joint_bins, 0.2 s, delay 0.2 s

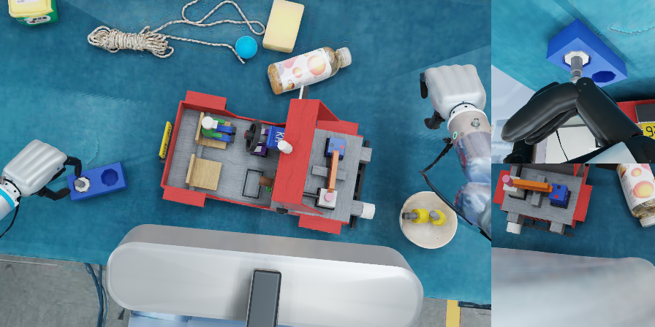R joints 86 -50 -20 -89 -20 19 -16, 514 -290 215, -16 37 -92, 98 16 -11, 40, tips -33 97 115, -52 126 135, -53 87 95, -55 85 65, -70 83 53. L joints 4 -83 -61 -65 10 -40 105, 319 373 72, -25 -58 -77, 92 -38 -1, 29, tips 22 99 117, 44 118 138, 38 76 82, 48 74 63, 62 70 51. Camera 222 6 1112, 17 2 -99, 12 -99 0

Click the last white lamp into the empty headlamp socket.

136 129 127 102 142 151 128 127 128 128 128 128 128 128 128 128 128 128 128 128 128 128 128 128 128 128 127 128 128 128 72 128 128 128 128 128 128 128 128 128 128 128 128 128 128 128
